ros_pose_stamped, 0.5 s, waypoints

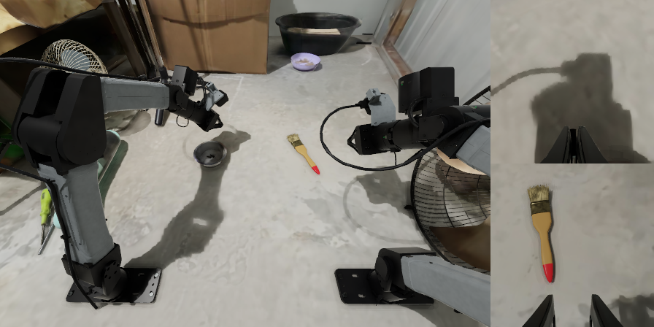R 299 -283 181, 66 12 -74, 18 -98 1, 26. L 482 100 92, 43 -53 -73, -76 -64 1, 6. Camera -80 -1 545, 64 1 -77, 1 -100 -1
right_pose: {position: {x: 0.2991, y: -0.2828, z: 0.1814}, orientation: {x: -0.930, y: -0.086, z: -0.357, w: 0.029}}
right_gripper: {position: 0.0256}
left_pose: {position: {x: 0.4816, y: 0.1001, z: 0.0925}, orientation: {x: 0.845, y: -0.390, z: 0.329, w: 0.160}}
left_gripper: {position: 0.0064}

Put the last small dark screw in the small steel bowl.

right_pose: {position: {x: 0.2992, y: -0.2829, z: 0.1814}, orientation: {x: -0.929, y: -0.085, z: -0.358, w: 0.028}}
right_gripper: {position: 0.0263}
left_pose: {position: {x: 0.4207, y: 0.1287, z: 0.0889}, orientation: {x: 0.877, y: -0.360, z: 0.295, w: 0.119}}
left_gripper: {position: 0.0000}
